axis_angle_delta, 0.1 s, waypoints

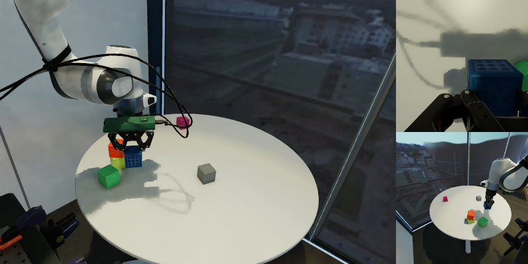R 490 77 140, 1 -1 -100, -79 62 -1, 44. Camera 123 -460 578, 70 54 -47, 64 -77 8

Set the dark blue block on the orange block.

position: 1.4 7.7 3.0; rotation: 0.38 0.87 -0.33 0.9; gripper: 0.4
